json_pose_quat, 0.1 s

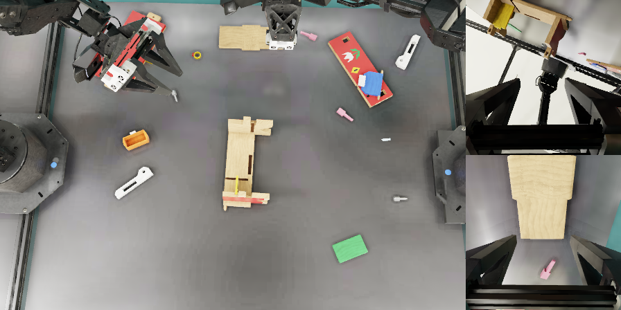R 302 -58 31, 0 0 -100, 100 0 0, 60. L 138 151 127, -44 -76 -48, 88 -24 -42, 49. Camera -173 14 812, 25 2 -97, 3 -100 -1
{"right": {"position": [0.302, -0.058, 0.031], "rotation": [0.001, 0.708, 0.706, 0.001], "gripper": 0.060}, "left": {"position": [0.138, 0.151, 0.127], "rotation": [0.139, 0.615, 0.601, -0.491], "gripper": 0.049}}

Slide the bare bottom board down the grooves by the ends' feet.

{"right": {"position": [0.300, -0.057, 0.027], "rotation": [0.000, 0.707, 0.707, 0.000], "gripper": 0.061}, "left": {"rotation": [0.138, 0.614, 0.601, -0.492]}}
